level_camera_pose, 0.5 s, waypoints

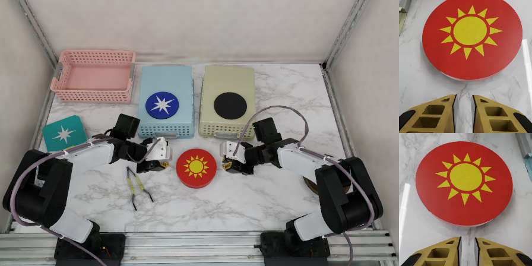R 97 896 415, -73 68 10, 2 -11 99, 13. L -96 896 421, 72 68 8, 0 12 -99, 13. Camera 969, 1 86 51, 100 -1 0
R524724354427568510502489599013 L476724355572568508500512401013

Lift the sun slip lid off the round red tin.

R524724353427568508501490599012 L476724354573569506499509400012
